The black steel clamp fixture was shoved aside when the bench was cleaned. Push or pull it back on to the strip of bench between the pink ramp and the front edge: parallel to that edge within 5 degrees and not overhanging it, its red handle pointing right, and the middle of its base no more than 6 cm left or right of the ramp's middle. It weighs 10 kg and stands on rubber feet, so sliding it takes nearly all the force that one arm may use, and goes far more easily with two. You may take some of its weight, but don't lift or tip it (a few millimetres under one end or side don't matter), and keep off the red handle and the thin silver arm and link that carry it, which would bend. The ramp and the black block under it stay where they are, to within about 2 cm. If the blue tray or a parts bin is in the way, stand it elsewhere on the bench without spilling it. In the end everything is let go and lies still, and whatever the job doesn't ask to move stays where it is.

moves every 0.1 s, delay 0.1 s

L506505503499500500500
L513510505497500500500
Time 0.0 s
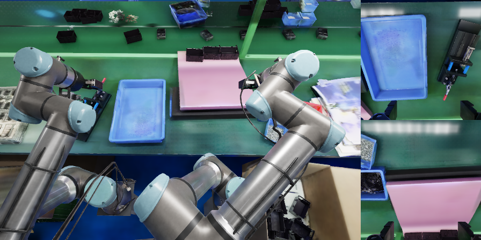C560 R570652375497588548400497500087 L403654376499590544400498502087

L527521512494499500491
L540531517491499500491
L555543523488499500483
L567552528485498500483
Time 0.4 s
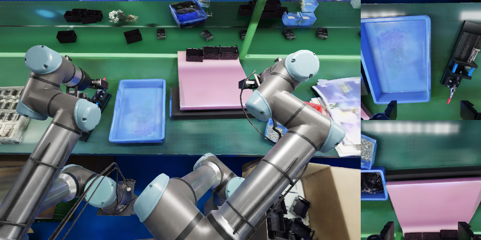C560 R570652375497588548400497500087 L408658378499592540400499502083

L575558531484498500483
L580562533483498500484
L583563534483498500482
L584564534482498500484
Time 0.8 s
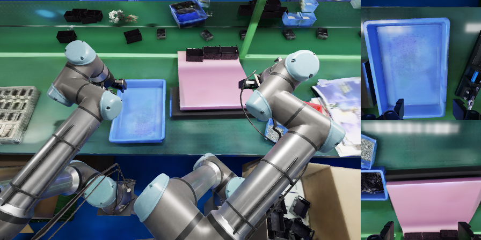C560 R570652375497588548400497500087 L425672386499596528400499501067

L585564535482498500482
L585564535482498500483
L583563534482498500484
L581563533483498499484
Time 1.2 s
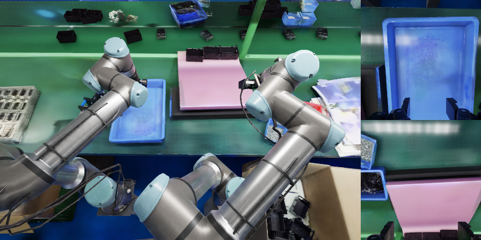C560 R570652375497588548400497500087 L445687395499599513400499499050

L571563529487499499492
L561564525491499499493
L546567519495499500500
L534569514
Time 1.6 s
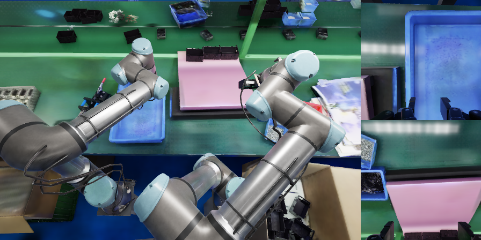C560 R570652375497588548400497500087 L462702403500600501400500498038

L523561510
L515554506
L509537503
L505523501
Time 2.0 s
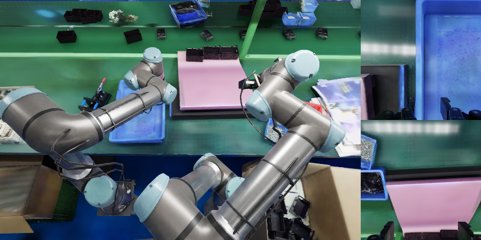C560 R570652375497588548400497500087 L468717406500600500400500497038

L503513501
L502506500
L501503500
L501502500
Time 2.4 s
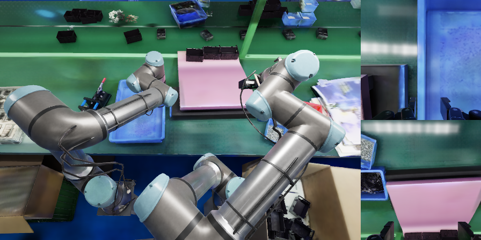C560 R570652375497588548400497500087 L469721406500600500400500497038

hold
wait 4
L501507500500500502500
L503514501500500504500
L505526502500500508500
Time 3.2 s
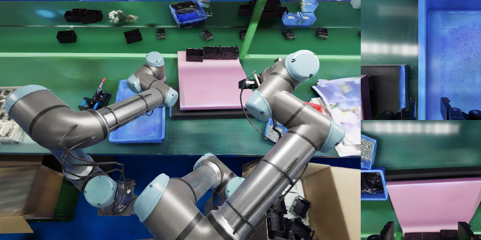C560 R570652375497588548400497500087 L470722406499600500400499497038

L506536502500500511500
L505539502500500510500
L504539502500500508500
L501537502500500506500
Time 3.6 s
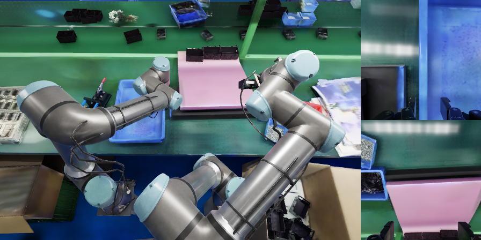C560 R570652375497588548400497500087 L471730406492600499400492497038

L498536501500500503500
L497534501
L496533501
L496531501
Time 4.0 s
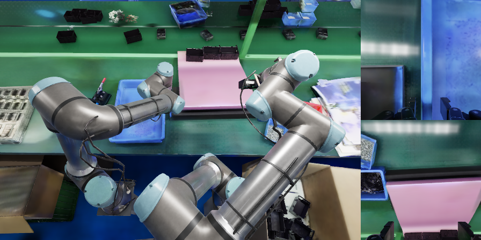C560 R570652375497588548400497500087 L471738407489599499401489497038

L495529501
L496522500501500501462
L497514500501500501462
L498508500500500501462
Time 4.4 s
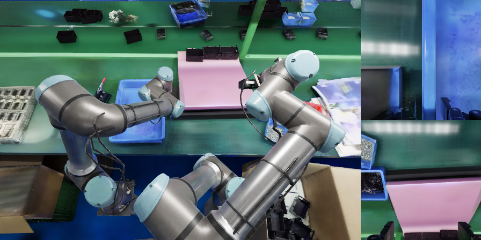C560 R570652375497588548400497500087 L470745407488599499401488497038

L499504500
L499502500500500500476
L499501500500500500485
L499501500500500500485
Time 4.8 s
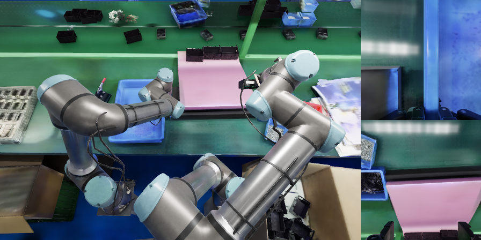C560 R570652375497588548400497500087 L470746407488599499401488497015

L499501500500500500485
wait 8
L498495500
L498489500
L497477500500500501490
L496466500
L496457501501500502490
L496453501
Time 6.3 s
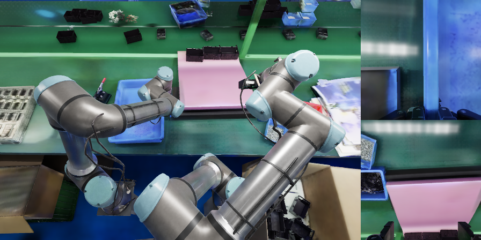C560 R570652375497588548400497500087 L470743406487599499401487497015

L496457501501500502490
L497462501
L498472501
L499481501
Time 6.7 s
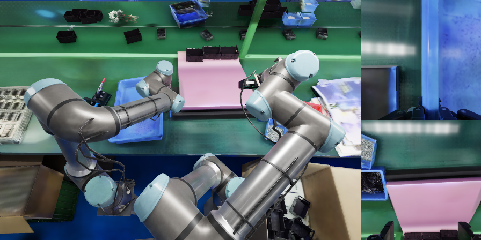C560 R570652375497588548400497500087 L469733406486599499401486497015

L499488501
L500493501
L500495501
L500497501
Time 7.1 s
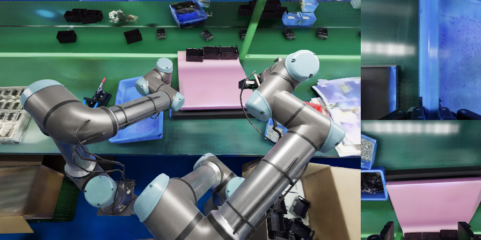C560 R570652375497588548400497500087 L468730406485599499401485497015

L500498501
hold
hold
hold
